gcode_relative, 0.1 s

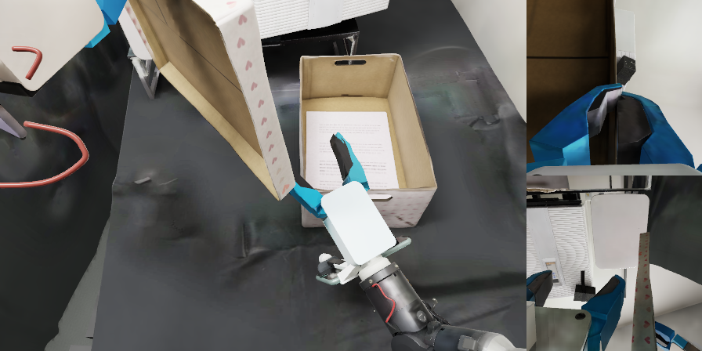R 321 -90 266, 90 41 16, -42 91 1, 86. L 404 102 549, 94 -33 0, 5 14 99, 2. Camera 4 -20 699, 55 1 -83, -7 -100 -7

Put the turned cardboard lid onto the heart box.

T1 G91 G1 X-2.3 Y2.7 Z-1.6 A-2.3 B-0.9 C0.3 S86.4
T2 G91 G1 X0.8 Y-9.6 Z-9.1 A-2.0 B2.7 C-1.4 S0.0
